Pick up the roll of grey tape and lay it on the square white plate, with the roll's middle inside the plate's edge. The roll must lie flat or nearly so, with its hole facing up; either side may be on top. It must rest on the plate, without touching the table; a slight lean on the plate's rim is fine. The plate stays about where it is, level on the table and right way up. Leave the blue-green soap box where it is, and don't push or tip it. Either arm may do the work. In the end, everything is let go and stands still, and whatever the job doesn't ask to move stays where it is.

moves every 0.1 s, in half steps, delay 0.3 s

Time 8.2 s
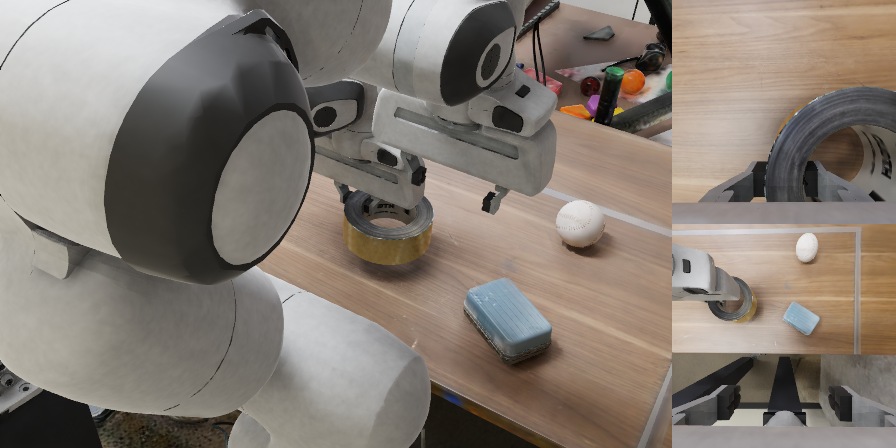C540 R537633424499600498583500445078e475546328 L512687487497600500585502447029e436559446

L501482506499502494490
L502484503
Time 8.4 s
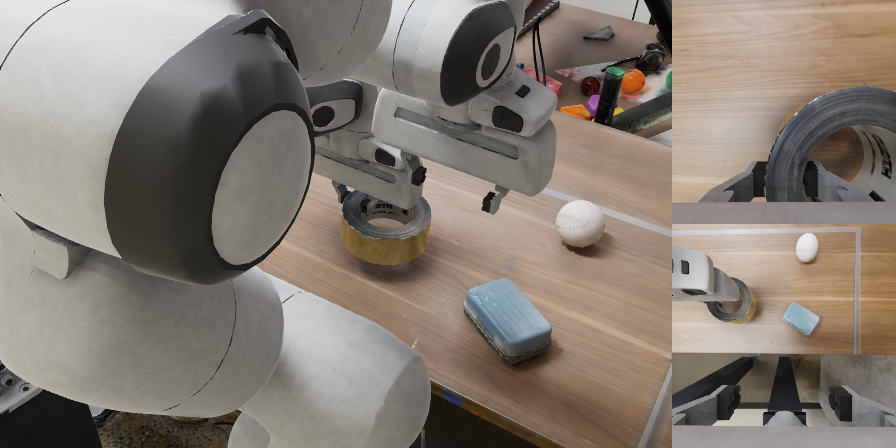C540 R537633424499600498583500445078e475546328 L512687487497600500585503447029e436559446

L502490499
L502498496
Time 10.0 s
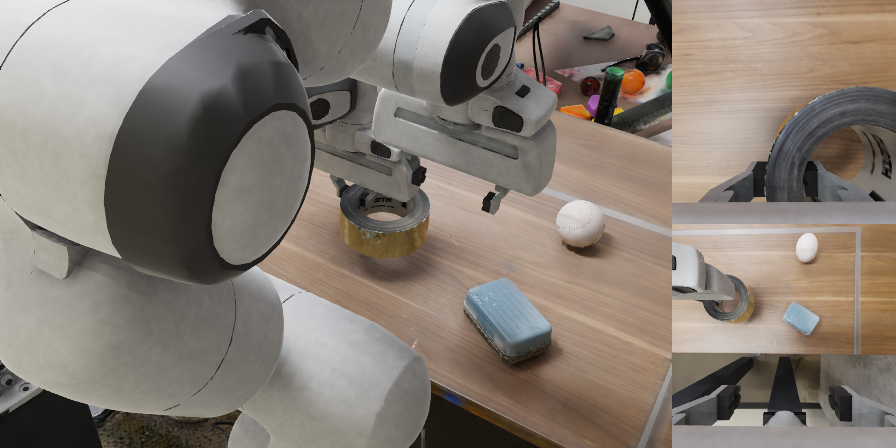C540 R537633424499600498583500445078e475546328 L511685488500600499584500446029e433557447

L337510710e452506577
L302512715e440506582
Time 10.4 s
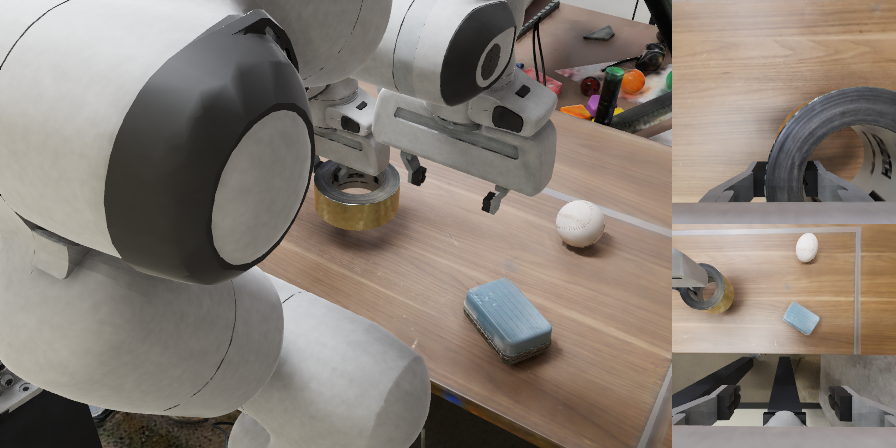C540 R537633424499600498583500445078e475546328 L498686508500600500584500446029e429557454

L323510625e445506551
L286510629e431506555
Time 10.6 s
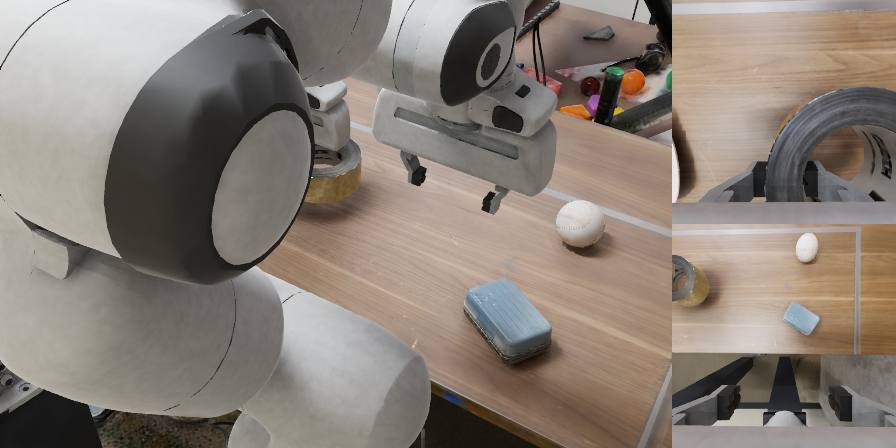C540 R537633424499600498583500445078e475546328 L482686525500600500585500447029e425558460

L254510627e420506557
L253510607e420506550
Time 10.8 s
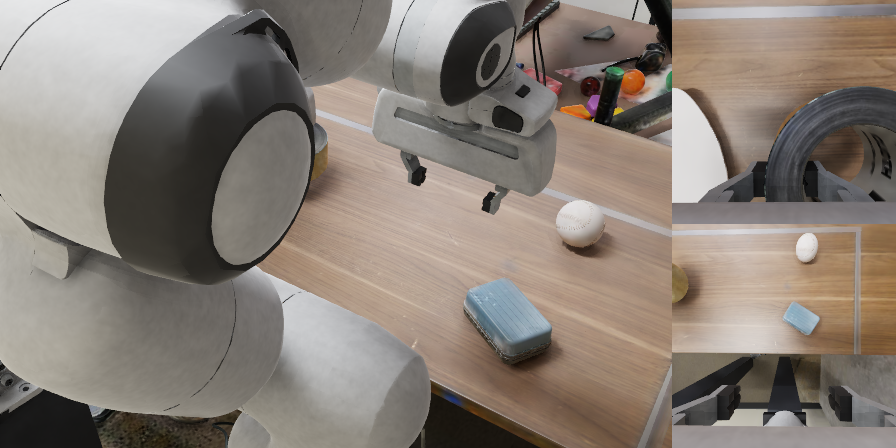C540 R537633424499600498583500445078e475546328 L469687536500600500585500447029e420558465

L282510577e427506538
L337508548e446504527
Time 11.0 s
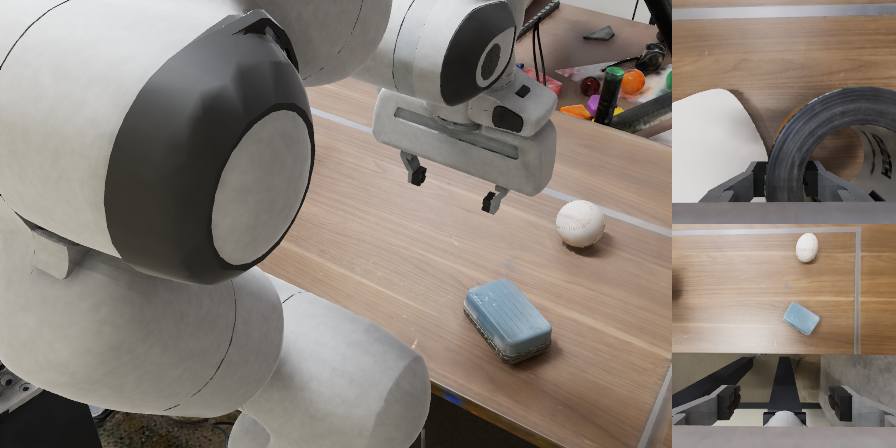C540 R537633424499600498583500445078e475546328 L453688546500600500584500446029e415558469

L402508524e467504516
L461506510e488504507
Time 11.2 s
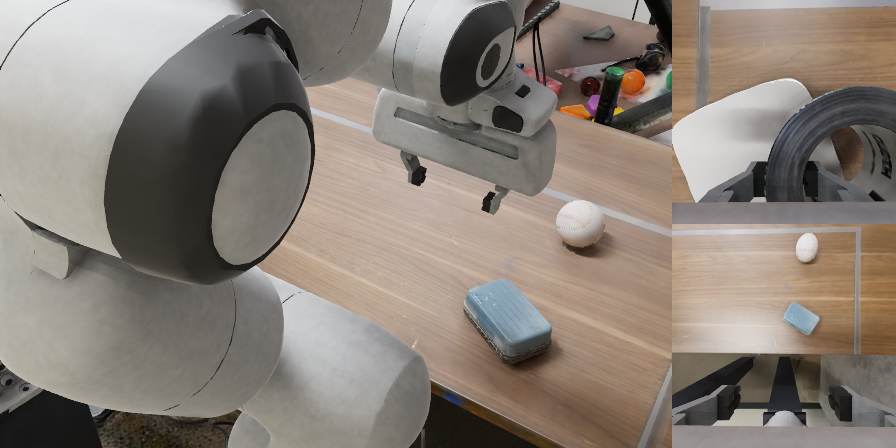C540 R537633424499600498583500445078e475546328 L432688555500600500585500447029e408559473

L498504501
L513502499
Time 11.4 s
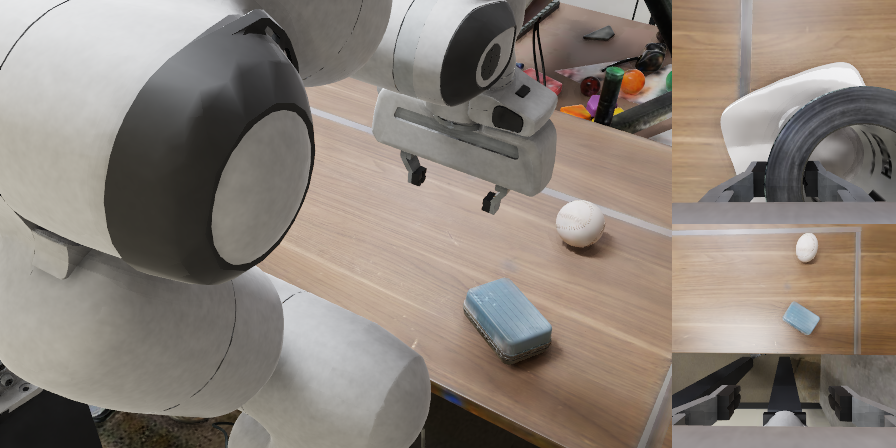C540 R537633424499600498583500445078e475546328 L417688559500600500585500447029e403559475

L513502499
L511502498
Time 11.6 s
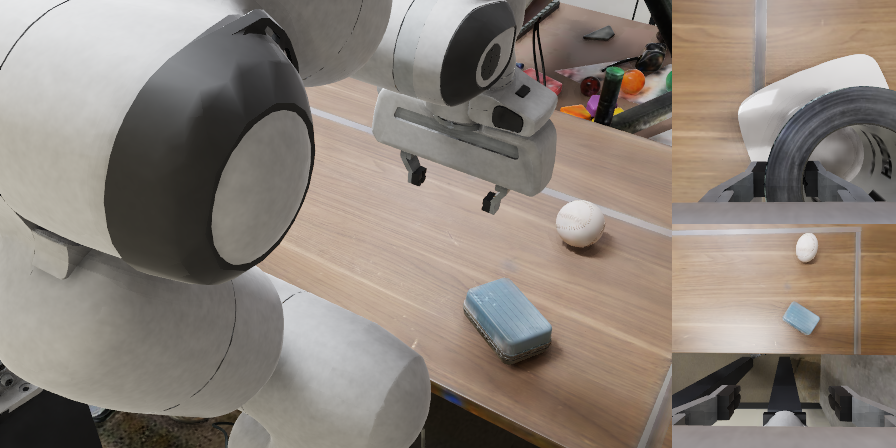C540 R537633424499600498583500445078e475546328 L413689560500600500585500447029e402559475

L509502499
L507502500
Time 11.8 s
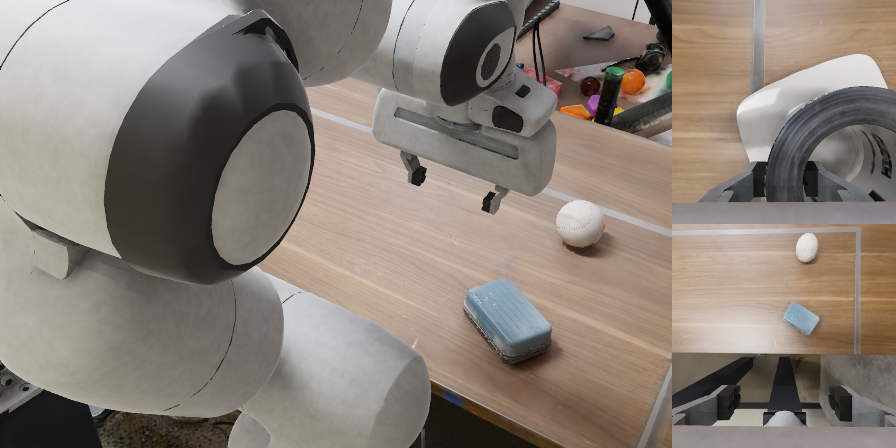C540 R537633424499600498583500445078e475546328 L413689560500600500584500446029e402559475

L504502500
hold
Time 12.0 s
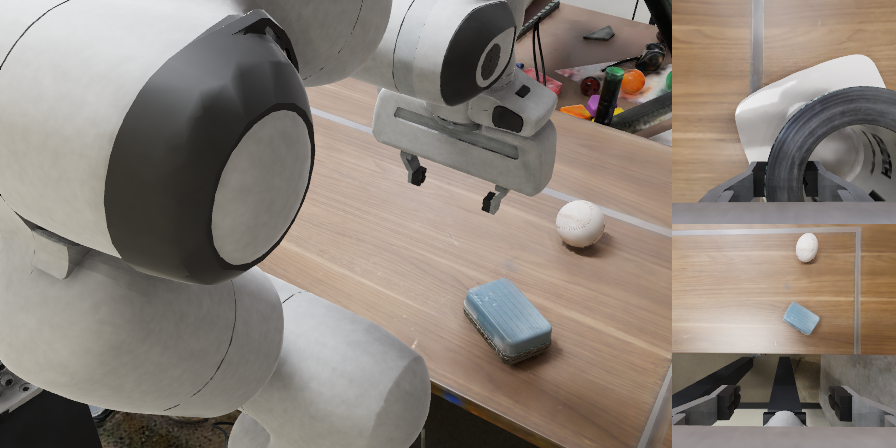C540 R537633424499600498583500445078e475546328 L414689560500600500584500446029e402559475

hold
L497500502
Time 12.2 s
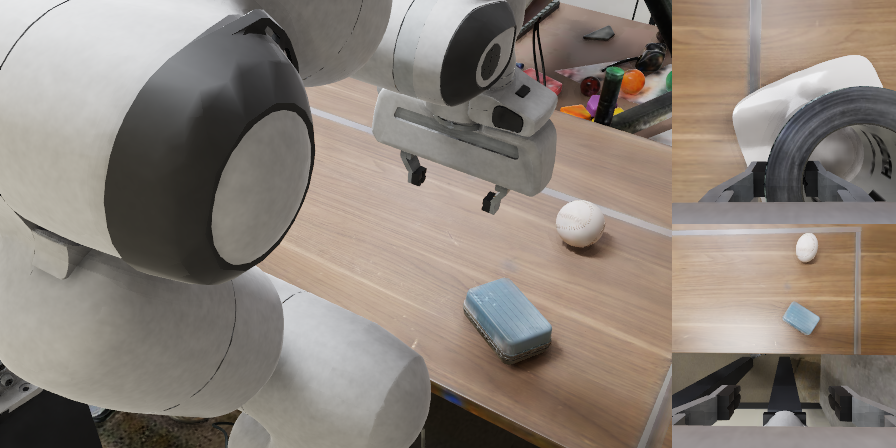C540 R537633424499600498583500445078e475546328 L415689560500600500584500446029e402559475

L497500502
L498500504
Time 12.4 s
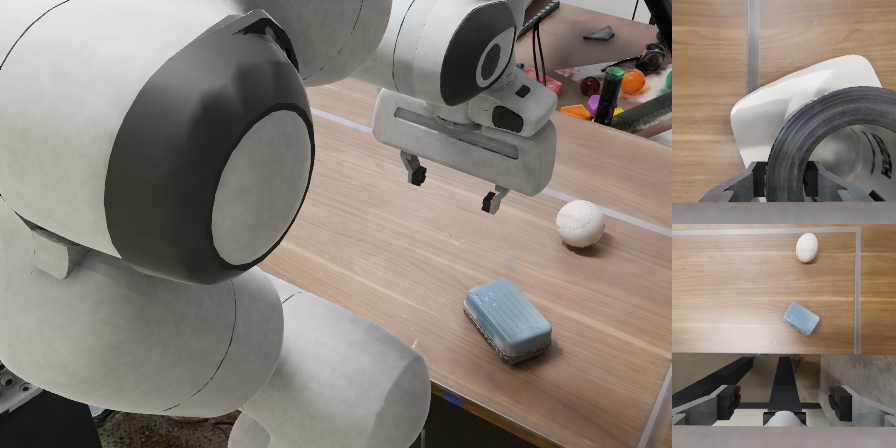C540 R537633424499600498583500445078e475546328 L415689560500600500584500446029e402559475

hold
hold
hold
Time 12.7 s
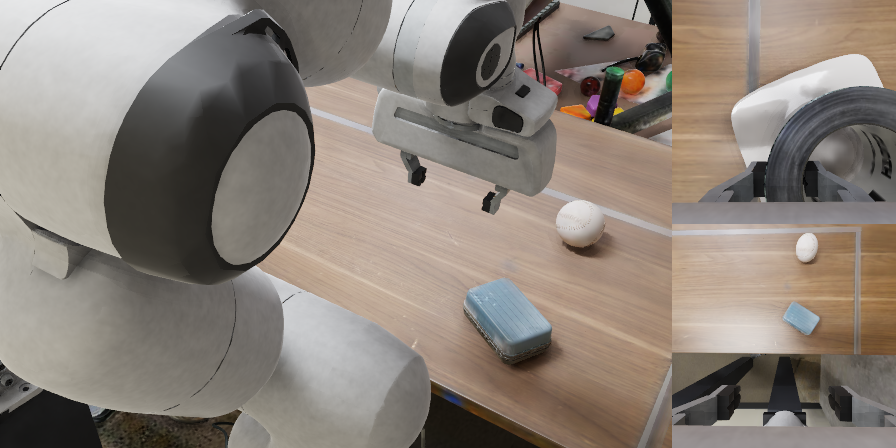C540 R537633424499600498583500445078e475546328 L415689560500600500584500446029e402559475

hold
hold
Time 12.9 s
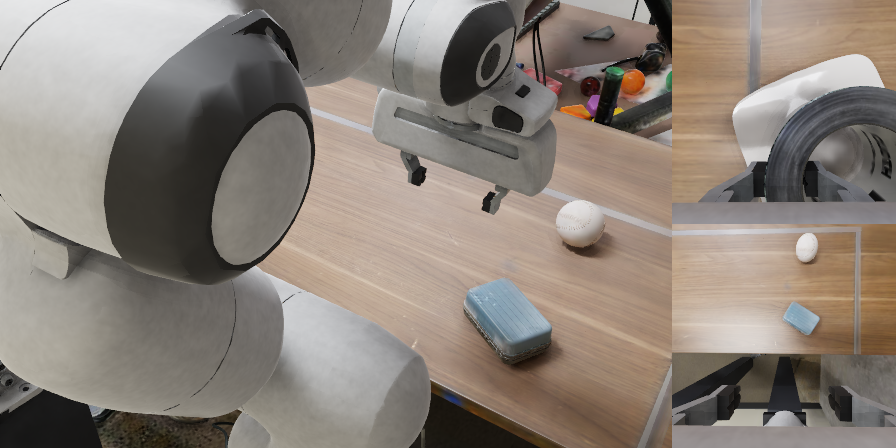C540 R537633424499600498583500445078e475546328 L414689560500600500584500446029e402559475

hold
L500508500
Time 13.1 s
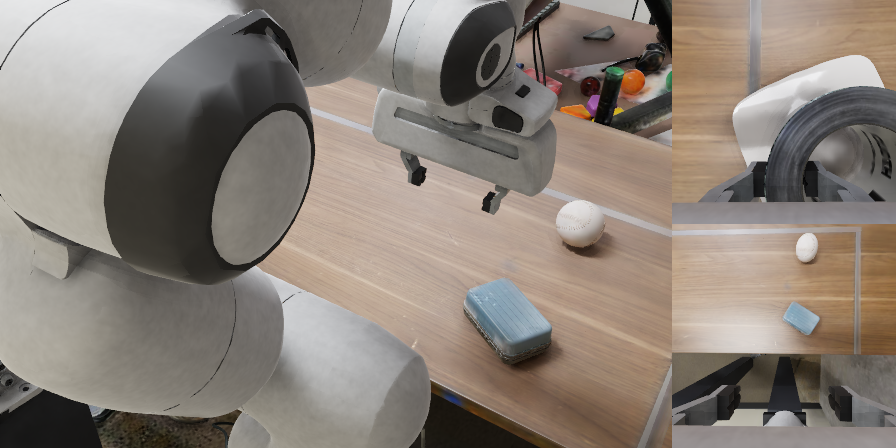C540 R537633424499600498583500445078e475546328 L415689560500600500584500446029e402559476

L500514500
L500514500
L501518502
L502518503
L502520503
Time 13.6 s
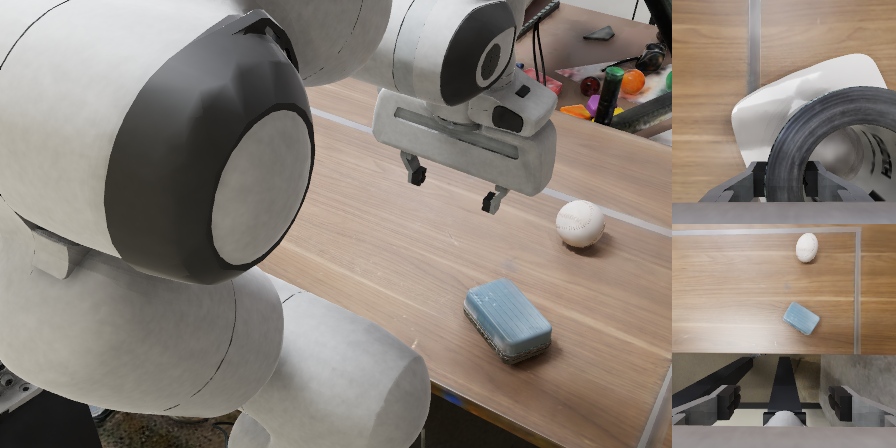C540 R537633424499600498583500445078e475546328 L414690560500600499584500446029e403560476

L502516503
L502514503
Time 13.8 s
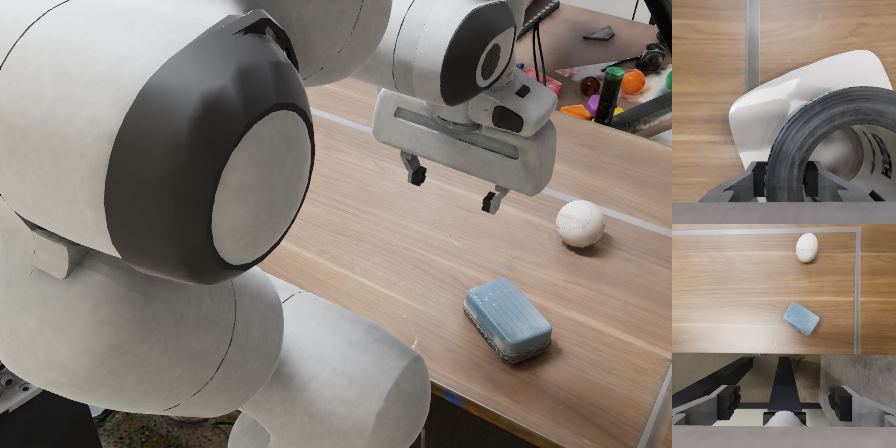C540 R537633424499600498583500445078e475546328 L414691560500600499584500446029e403560477

L502512503
L502506503
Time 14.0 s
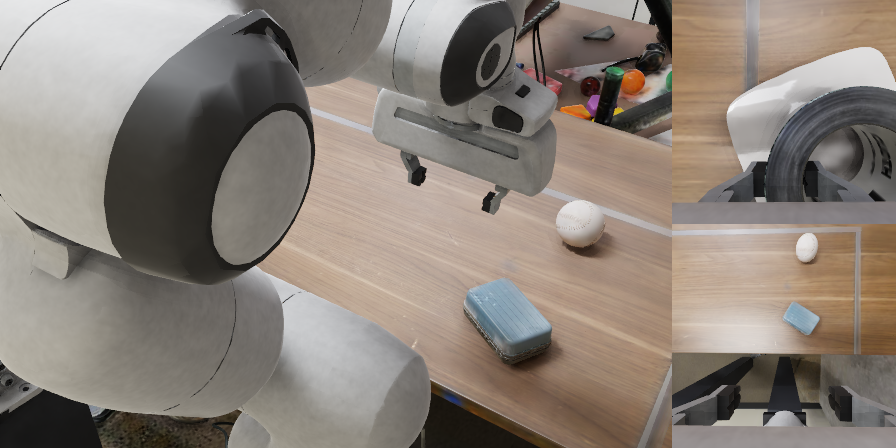C540 R537633424499600498583500445078e475546328 L414693560499600499584500446029e403561477

L504504502
L504502502
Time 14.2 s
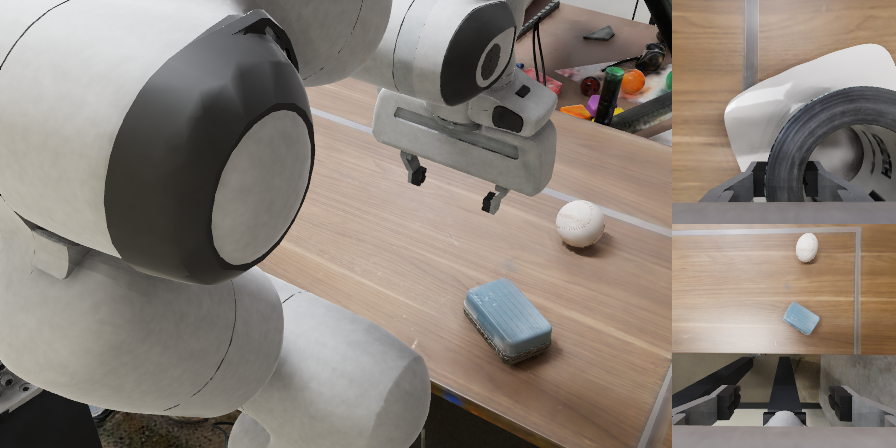C540 R537633424499600498583500445078e475546328 L414694560499600498584500446029e403562478

L504500502
hold
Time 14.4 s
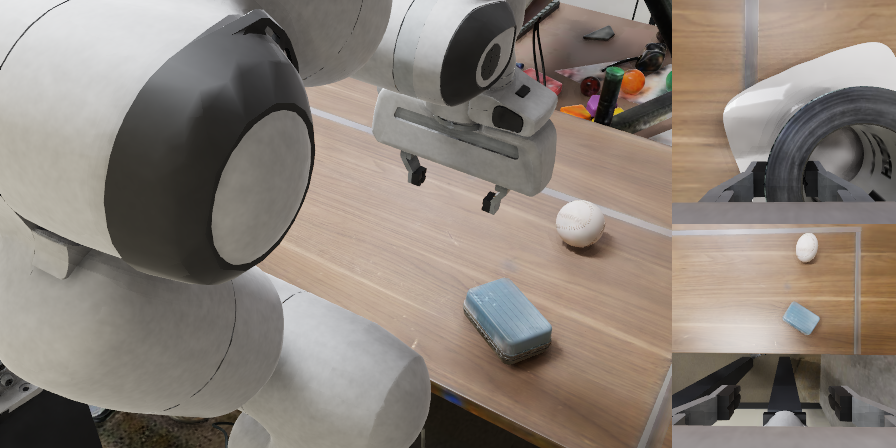C540 R537633424499600498583500445078e475546328 L414694560499600498584500446029e403562478

hold
hold
hold
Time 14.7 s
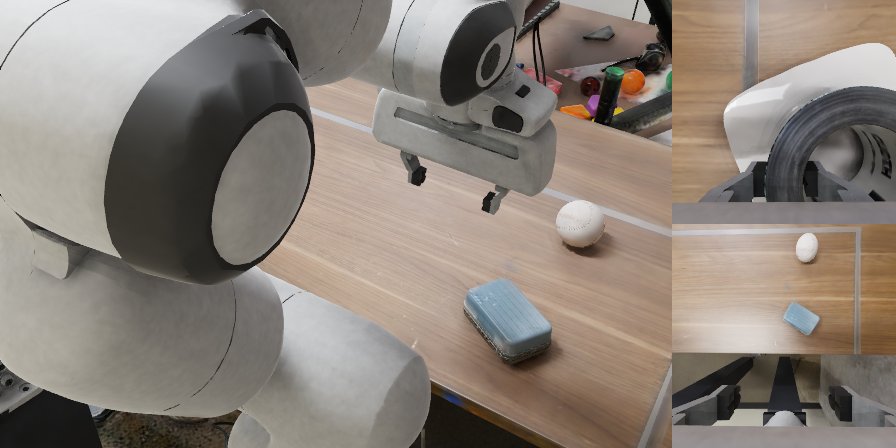C540 R537633424499600498583500445078e475546328 L414694560499600499584500446029e403562478

hold
hold
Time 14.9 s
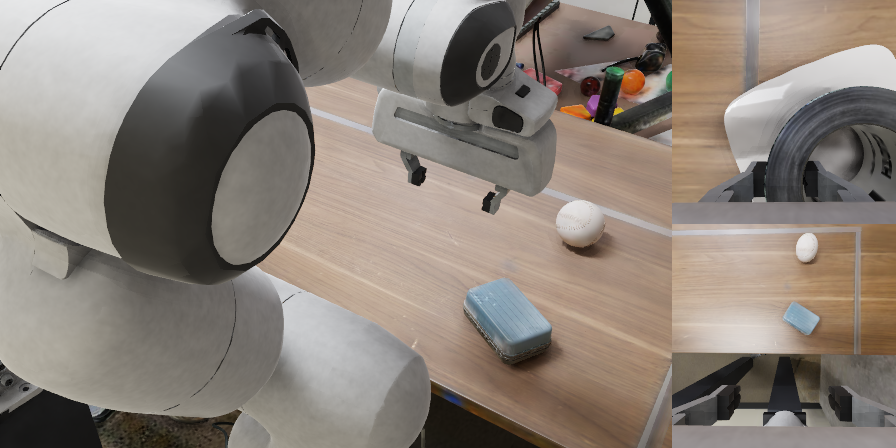C540 R537633424499600498583500445078e475546328 L414694561499600499584500446029e403562478

hold
hold
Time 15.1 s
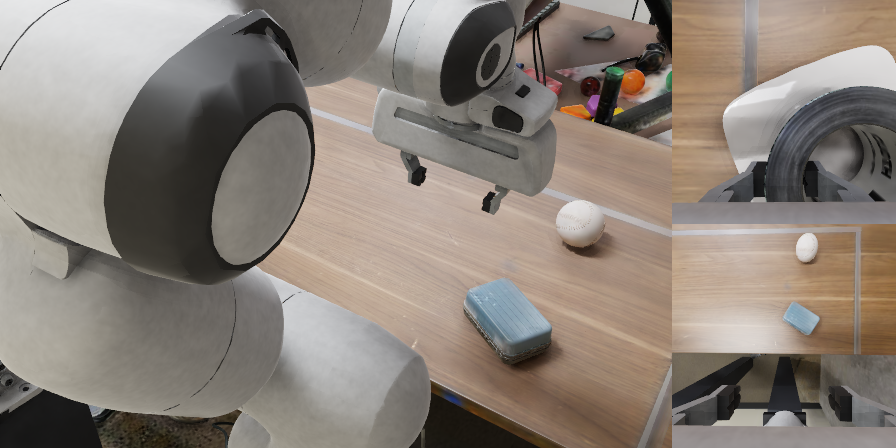C540 R537633424499600498583500445078e475546328 L415694561500600500584500446029e403562478

hold
L497500499500500500540
L497500499500500500540
L497500499500500500540
L498502497500500500527
